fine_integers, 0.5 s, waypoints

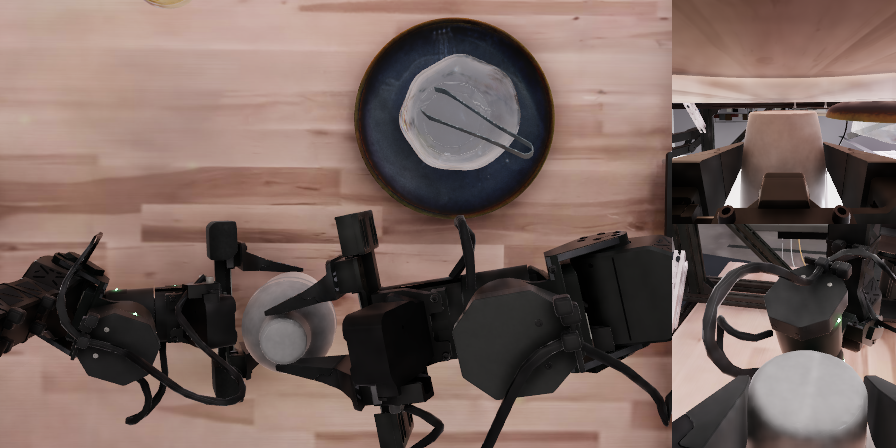R -106 21 232, -19 93 -30, 98 20 -1, 40. L -106 24 45, 4 -96 -26, 100 4 1, 70. Camera -3 -6 722, -2 -2 -100, 0 -100 2
-10576,2103,23163,-12624,-15319,-9148,3983,-10636,2425,4480,13697,14163,-10395,6964

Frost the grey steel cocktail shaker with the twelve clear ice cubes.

-10612,2005,21540,-12708,-15499,-9039,2501,-10820,2150,4102,13637,14086,-10487,5918
